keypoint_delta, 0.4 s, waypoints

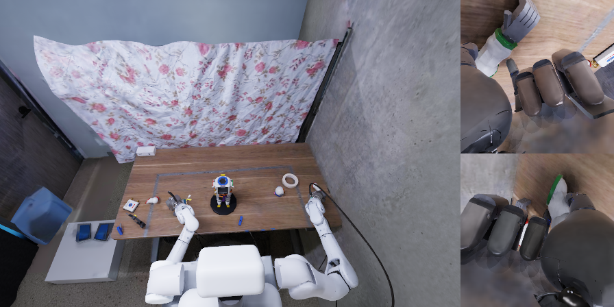R 592 1252 618, 55 83 -10, -35 11 -93, 28, tips -45 -137 236, -46 -176 240, -20 -140 138, -1 -142 133, 16 -149 128. L -325 1259 611, -2 100 -3, -90 0 44, 43, tips -88 136 214, -88 192 219, -43 152 124, -25 150 119, -8 162 111. Camera 1284, 1 76 65, 100 -1 0

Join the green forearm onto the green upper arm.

R500500500490503474510497526t500500500i500500500 L502508504512500491487499504t503506499i503495499m500500500
